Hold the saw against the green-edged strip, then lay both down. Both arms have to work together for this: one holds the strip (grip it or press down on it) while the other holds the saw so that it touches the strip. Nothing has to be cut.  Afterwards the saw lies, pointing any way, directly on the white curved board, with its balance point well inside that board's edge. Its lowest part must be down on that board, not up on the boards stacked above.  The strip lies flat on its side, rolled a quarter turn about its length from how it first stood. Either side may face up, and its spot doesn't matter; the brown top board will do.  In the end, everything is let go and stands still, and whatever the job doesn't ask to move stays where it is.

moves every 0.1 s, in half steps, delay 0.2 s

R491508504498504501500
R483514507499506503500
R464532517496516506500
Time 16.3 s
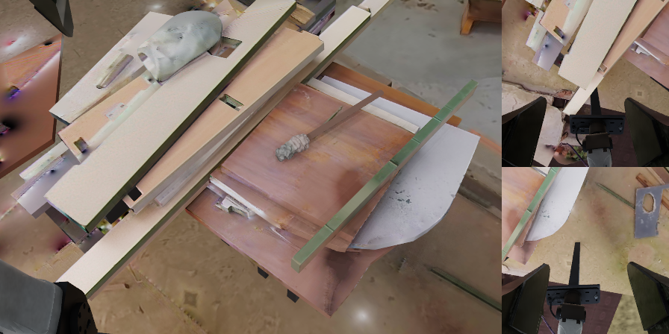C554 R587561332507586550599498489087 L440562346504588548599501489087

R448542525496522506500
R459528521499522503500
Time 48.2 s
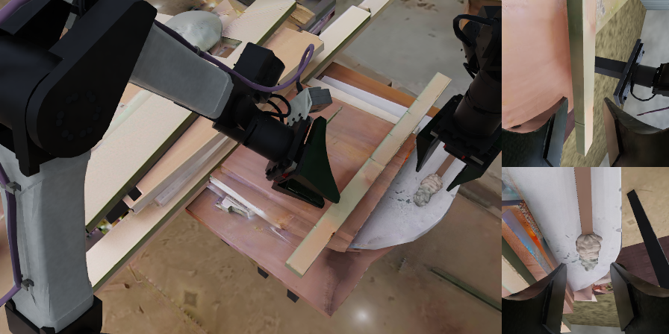C554 R568634344499600507571506430049 L524630332582551475542416466039

R501394502511500496514 L455384507528502521518
R501398504512500497507 L454380503528502521511
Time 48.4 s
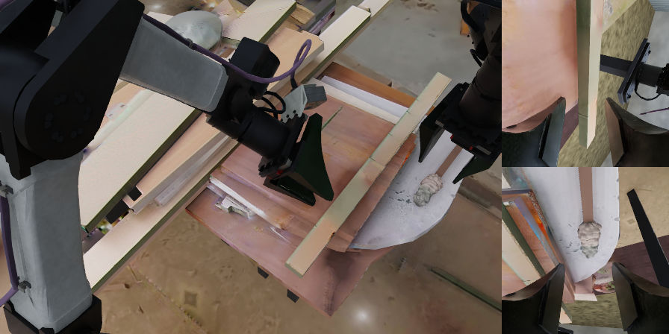C554 R568629344499600507571506430056 L522629333579556477547419464048

R501416504512500497508 L457408494518502519512
R501434504512500497500 L461436483509502516506
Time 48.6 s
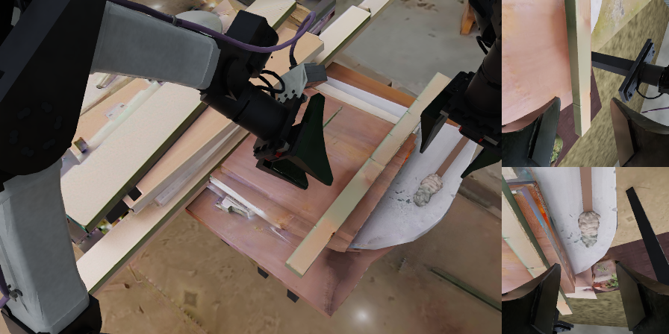C554 R568624344499600507571506430064 L520621336577562482550425456059

R500446506512500497500 L467456481503502512500
R501448508514500497500 L471456481501500508500
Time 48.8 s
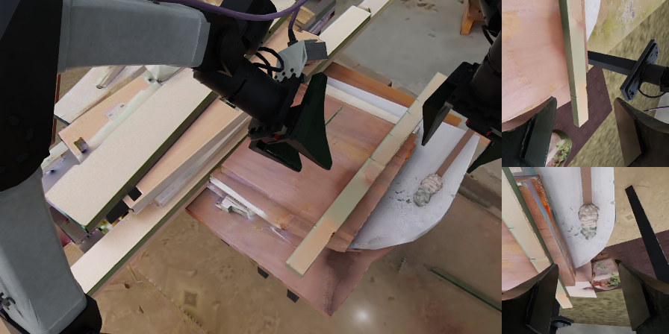C554 R568620343499600507571505430068 L518615337574566486553430451066

R501446514516500496500 L480448487504500505500
R502448516517500495500 L483442490507500501500
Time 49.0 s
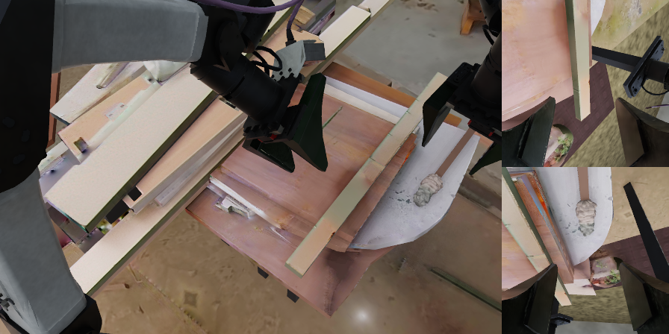C554 R568620342499600505571504430070 L516615336571569486556433451067

R503450518518500497500 L486438491509502501500
R503452518518500497500 L487442488508502499500
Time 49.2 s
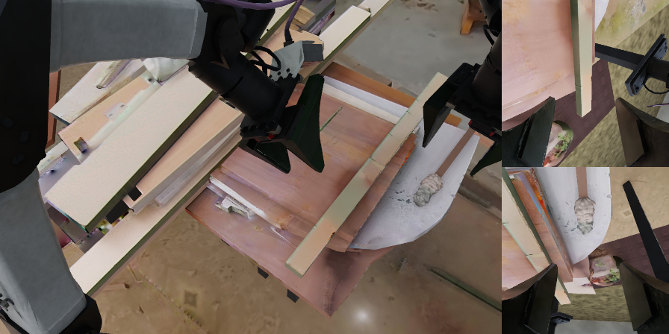C554 R568619342499600504571504430070 L515615336569571486558434452067

R501452519518500497500 L488448487506502498500
R501452519518500497500 L490454487
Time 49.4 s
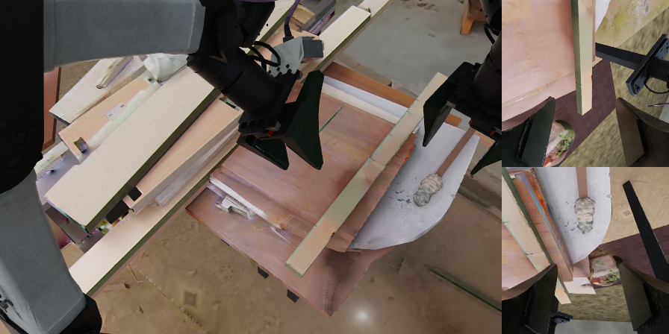C554 R568619342499600504571504430070 L514613337568572487559436451067

R501452519518500497500 L492456486502502495500
R501452519518500497500 L493454488504500494500
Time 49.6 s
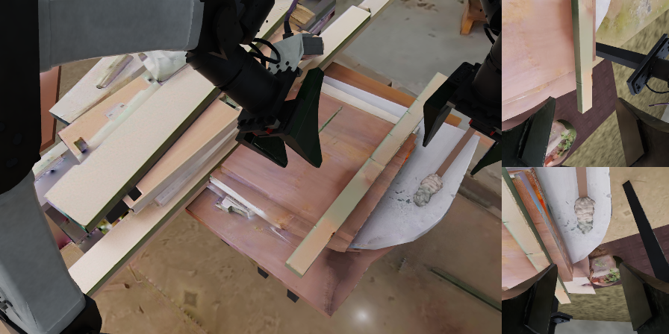C554 R568619342499600504571504430070 L514613337567573487559437450067

R502452521518500497500 L496454489504500494500
R503458518517500495500 L496454489504500494500
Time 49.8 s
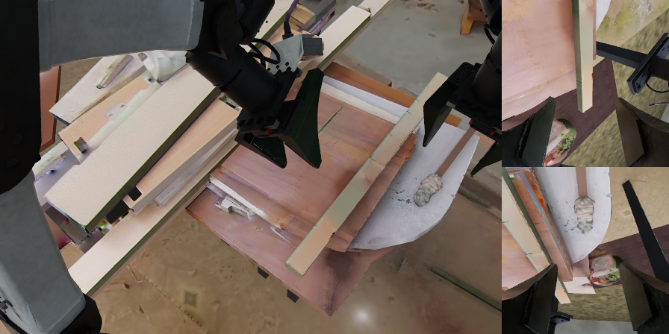C554 R568619342499600504571504430070 L514613337567573487559437450067

R502474510512500497500 L496454489504500494500
R501490504 L496454489503500492500
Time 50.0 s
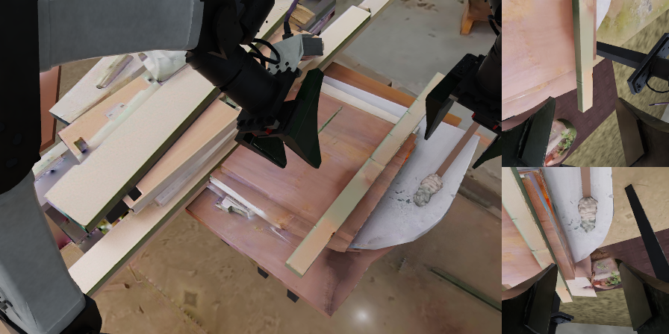C554 R568616343500600509571507430070 L514613337567573487559437450067

R501494504 L495454487503500492500
R501494504 L495454487503500492500
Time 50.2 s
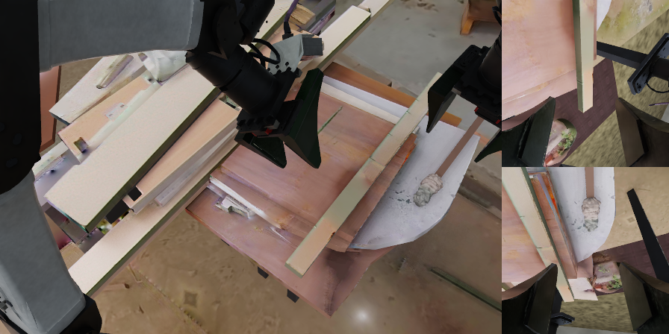C554 R568614344500599511571508430070 L514613337567573487559437450067

R501494504 L495454487503500492500
R501494504 L495454487503500492500
R501494504 L495456487503502492500
R501494504 L495460487502502495500
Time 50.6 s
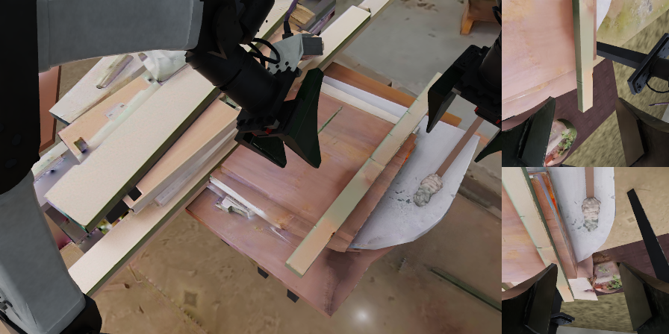C554 R568614344500599511571508430070 L514613337567573487559437450067

R501496504 L497474488
R501496504 L501484491
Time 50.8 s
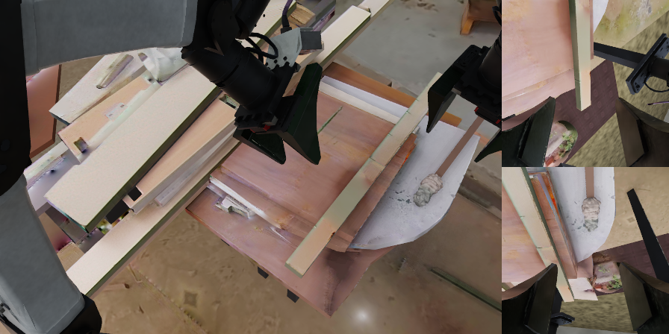C554 R568614344500599511571508430070 L513610337568573489559437449067

L501484493
L502484495
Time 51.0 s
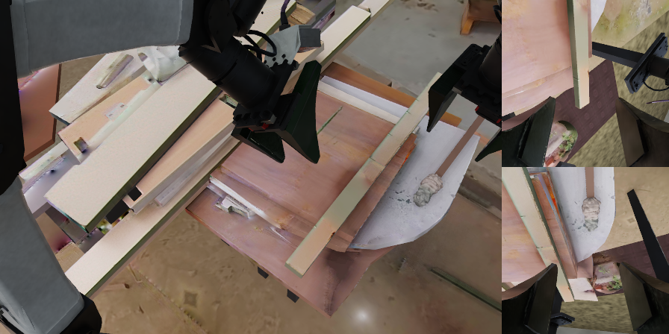C554 R568613344500599512571508430070 L513609336568573489559437449067

L502484495
L502484495
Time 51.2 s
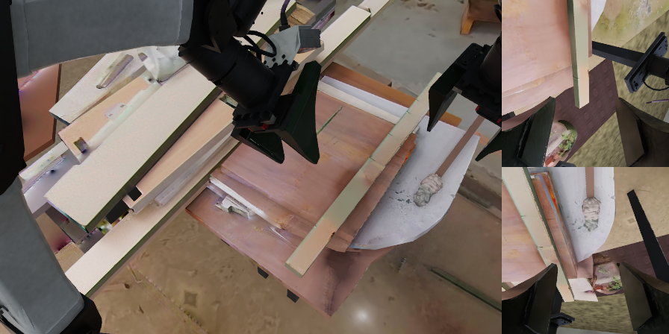C554 R568613344500599512571508430070 L513609336568573489559437449067

L502484495
L502484495
L502484495
L502484495
L503486497
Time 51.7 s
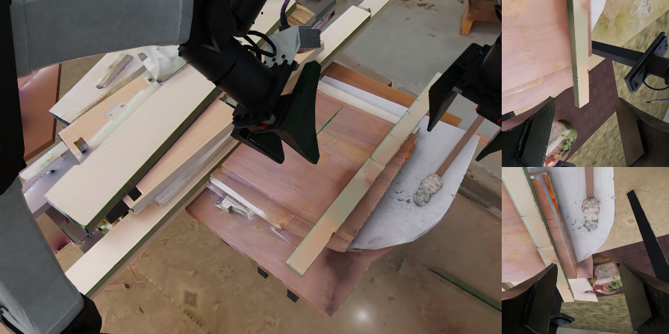C554 R568613344500599512571508430070 L513609336568573488559437449067

L503488497
L503490497
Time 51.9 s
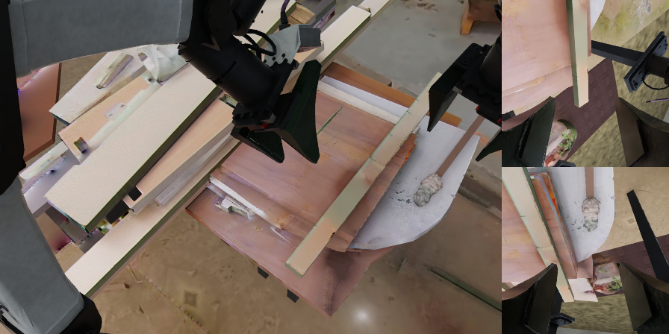C554 R568613344500599512571508430070 L513609336568573488559437449067

L503492497
L503492497
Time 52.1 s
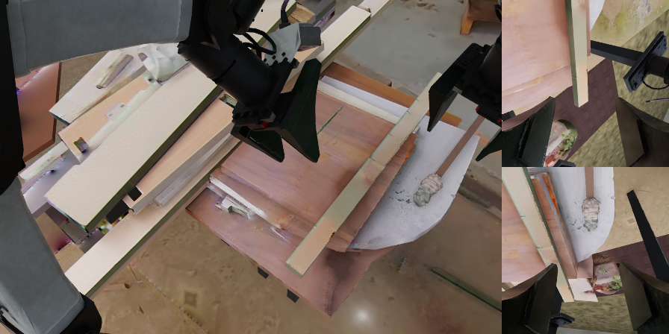C554 R568613344500599512571508430070 L513608336568573488559437449067

L503492497
L501494497
L501494497
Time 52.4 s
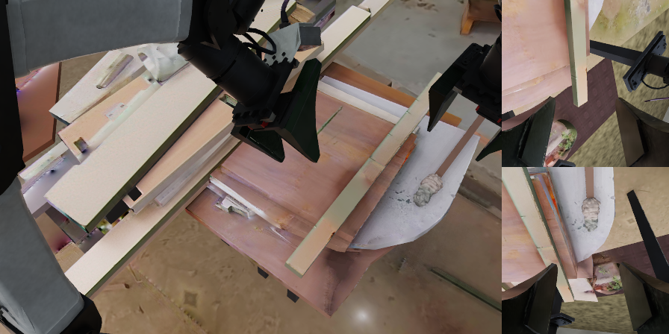C554 R568613344500599512571508430070 L513608336568572488558437449067

L501494497
L501494497
L501494497
L501496497
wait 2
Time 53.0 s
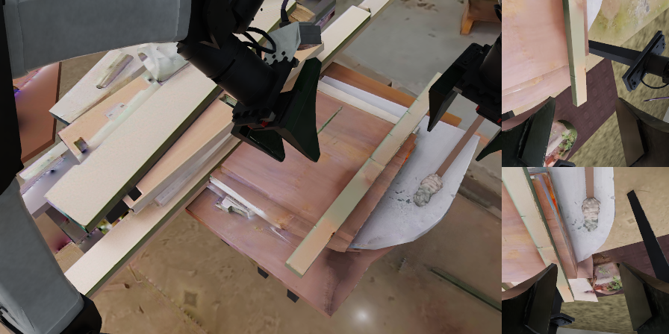C554 R568613344500599512571508430070 L513608336568572488558437449067

hold
hold
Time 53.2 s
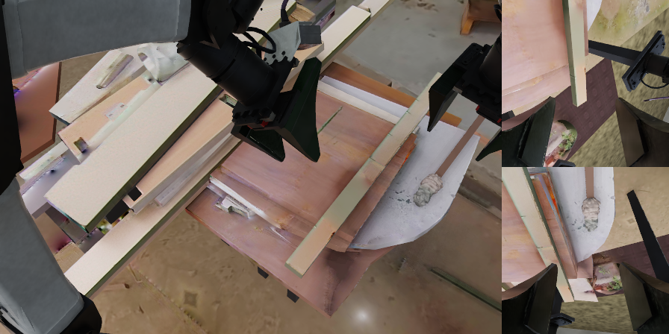C554 R568613344500599512571508430070 L513608335568572488558437449067

hold
hold
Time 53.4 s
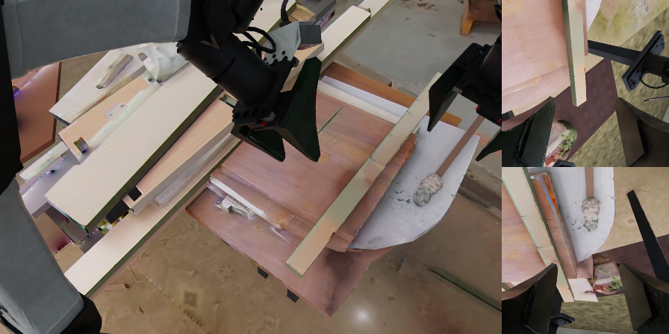C554 R568613344500599512571508430070 L513607335568572488558436449067

done
